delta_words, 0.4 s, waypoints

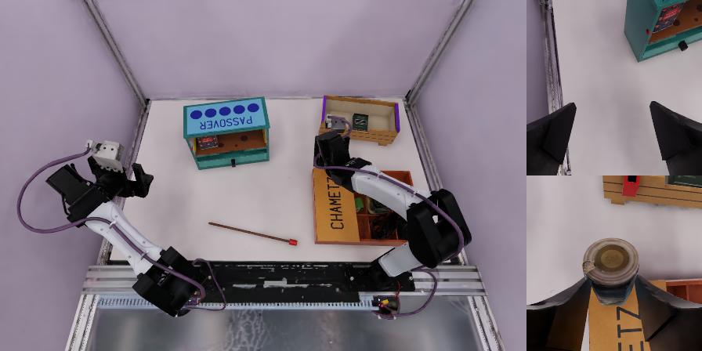R 198 821 540, 8 56 82, 100 -4 -7, 54. L -386 712 409, 19 43 88, 98 -1 -21, 90. Camera 954, -2 87 49, 100 2 0

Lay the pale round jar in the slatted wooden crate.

R right 41 up 41 away 33 tipaway 2 tipleft 4 close 41 L right 0 tipaway 0
